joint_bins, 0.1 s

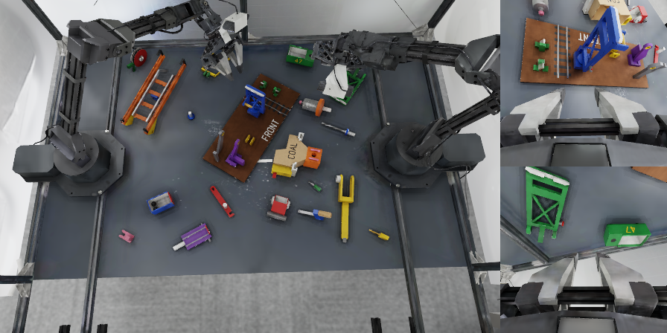R joints -43 -6 38 -27 44 -99, 273 -260 119, 40 -2 -92, 22 97 8, 26. L joints 48 39 -15 -46 84 88, 253 35 88, -62 -45 -64, -76 53 37, 43. Camera -319 -13 968, 30 1 -95, -2 -100 -1

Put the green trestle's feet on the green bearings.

122 128 130 130 131 134 103 128 128 128 128 128 128 178
